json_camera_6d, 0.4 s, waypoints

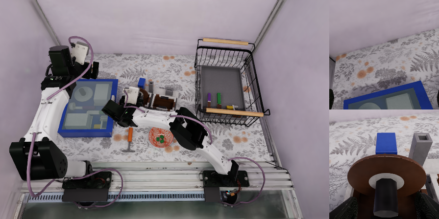R -141 -58 965, 15 -57 81, 98 17 -6, 51. L -332 -203 828, 3 -53 85, 96 25 12, 94. Camera 937, 4 -50 -87
{"right": {"position": [-0.141, -0.058, 0.965], "rotation": [0.107, -0.800, -0.590, 0.983, 0.173, -0.057], "gripper": 0.051}, "left": {"position": [-0.332, -0.203, 0.828], "rotation": [0.279, -0.811, -0.514, 0.960, 0.255, 0.119], "gripper": 0.094}}

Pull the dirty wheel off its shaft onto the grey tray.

{"right": {"position": [-0.140, -0.063, 0.990], "rotation": [0.108, -0.793, -0.599, 0.980, 0.186, -0.068], "gripper": 0.052}, "left": {"position": [-0.332, -0.203, 0.828], "rotation": [0.279, -0.810, -0.515, 0.960, 0.255, 0.120], "gripper": 0.094}}
